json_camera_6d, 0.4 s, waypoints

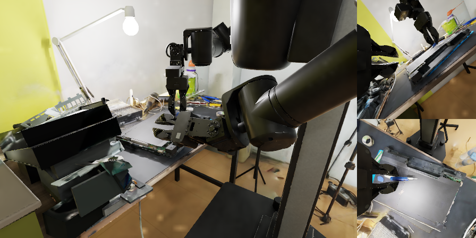R -4 -16 845, -1 93 37, -99 -6 12, 16. L -66 21 614, -64 -4 76, -30 93 -20, 14. Camera 361, 0 -93 -37
{"right": {"position": [-0.004, -0.016, 0.845], "rotation": [-0.134, 0.369, -0.920, -0.991, -0.058, 0.122], "gripper": 0.016}, "left": {"position": [-0.066, 0.021, 0.614], "rotation": [0.702, 0.364, 0.613, -0.305, 0.930, -0.204], "gripper": 0.014}}

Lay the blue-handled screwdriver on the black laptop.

{"right": {"position": [-0.004, -0.008, 0.850], "rotation": [-0.142, 0.366, -0.920, -0.990, -0.052, 0.132], "gripper": 0.000}, "left": {"position": [-0.066, 0.021, 0.614], "rotation": [0.702, 0.364, 0.612, -0.305, 0.930, -0.204], "gripper": 0.014}}
